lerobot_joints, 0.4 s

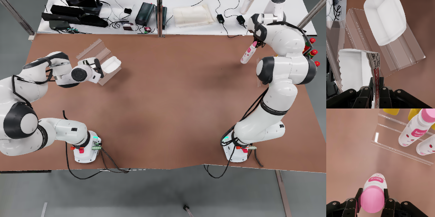R joints 3 24 -17 -92 -4 118 69, 664 -695 244, 2 -21 -98, -98 -19 2, 39. L joints -9 -24 5 -162 78 162 -3, 458 495 223, 60 23 -76, -73 -22 -65, 7. Camera -205 0 1213, 35 -1 -94, 0 -100 1
{"right_j1.pos": 3.1, "right_j2.pos": 23.8, "right_j3.pos": -17.3, "right_j4.pos": -92.3, "right_j5.pos": -3.9, "right_j6.pos": 118.5, "right_j7.pos": 69.2, "right_grip.pos": 46, "left_j1.pos": -8.9, "left_j2.pos": -24.0, "left_j3.pos": 4.8, "left_j4.pos": -162.2, "left_j5.pos": 78.0, "left_j6.pos": 162.3, "left_j7.pos": -2.5, "left_grip.pos": 8}

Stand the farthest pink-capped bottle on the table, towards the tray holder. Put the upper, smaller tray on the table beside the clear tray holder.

{"right_j1.pos": 13.6, "right_j2.pos": 16.2, "right_j3.pos": -13.9, "right_j4.pos": -103.7, "right_j5.pos": -7.8, "right_j6.pos": 120.8, "right_j7.pos": 85.3, "right_grip.pos": 0, "left_j1.pos": -5.8, "left_j2.pos": -19.6, "left_j3.pos": 42.5, "left_j4.pos": -167.7, "left_j5.pos": 97.9, "left_j6.pos": 196.3, "left_j7.pos": 41.9, "left_grip.pos": 8}
